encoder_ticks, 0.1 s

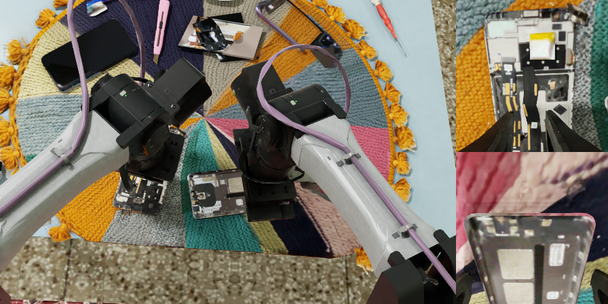R joints 22 102 86 -74 -3 107, 302 -177 19, -1 5 -100, -100 -9 0, 90. L joints -46 127 127 -80 -5 -28, 336 -13 38, 18 -6 -98, -29 -96 0, 23. Camera -1 -1 861, 39 -15 -91, -6 -99 14
2301,3205,3032,1207,2015,3267,90,1525,3495,3490,1140,1987,1724,23

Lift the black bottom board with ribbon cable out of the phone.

2301,3205,3032,1207,2015,3267,90,1524,3502,3495,1137,1987,1720,22
